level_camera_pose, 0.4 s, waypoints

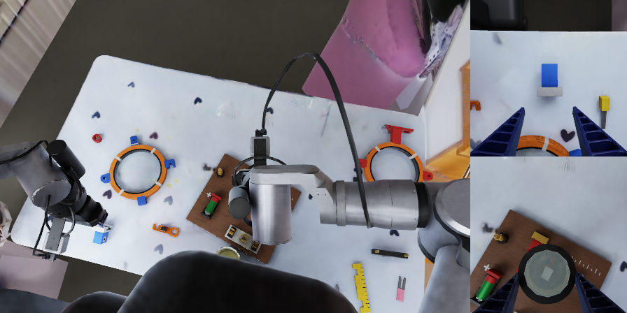R 59 744 240, -1 86 50, 100 0 2, 60. L -378 813 131, -5 97 -23, -98 0 20, 55. Camera 915, 0 93 37, 100 0 0
R515686310499586550600500502060 L406703283495597477402500520055

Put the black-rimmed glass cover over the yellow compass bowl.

R514686309499587550600500503018 L406703283496597478402501521056
